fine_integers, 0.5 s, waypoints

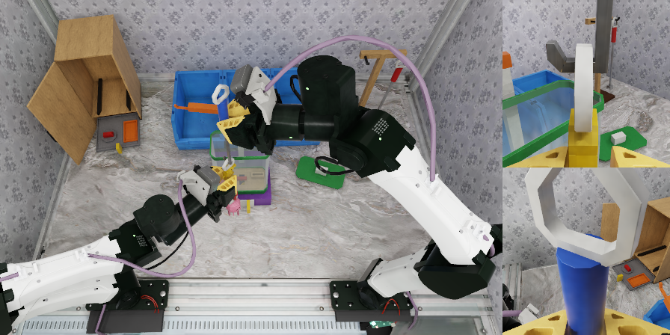R 203 39 471, 23 93 -27, 97 -24 2, 16. L 205 44 271, 72 -69 -1, -69 -72 0, 21. Camera -153 -5 943, 49 0 -87, 0 -100 0
20350,3927,47091,-15977,-12805,-12356,1591,20496,4436,27091,17767,-7146,17655,2077

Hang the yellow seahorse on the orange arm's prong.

20349,3927,47085,-15964,-12809,-12367,0,20567,4461,27345,17738,-7118,17679,129
